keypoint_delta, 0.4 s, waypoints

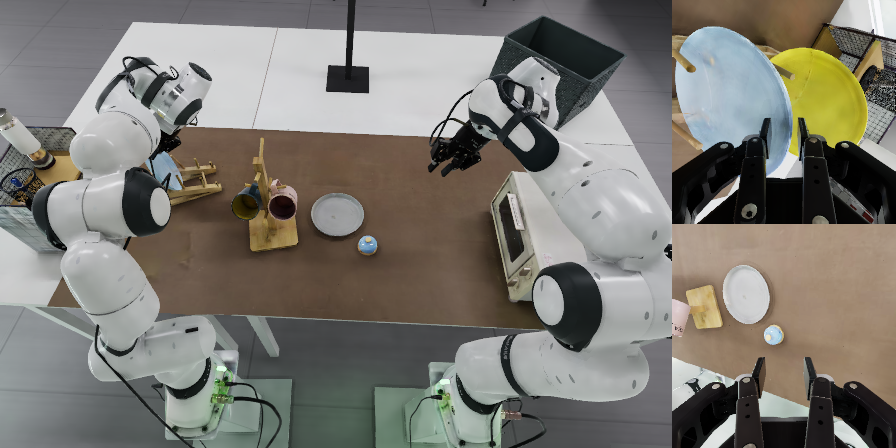R 294 738 665, -42 91 0, 91 42 0, 42. L -576 825 792, -66 73 -19, -59 -65 -48, 28. Camera 1040, 1 84 55, 100 -2 0

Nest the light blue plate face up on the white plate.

R500500500496498500505502500 L497501495513515518480479491
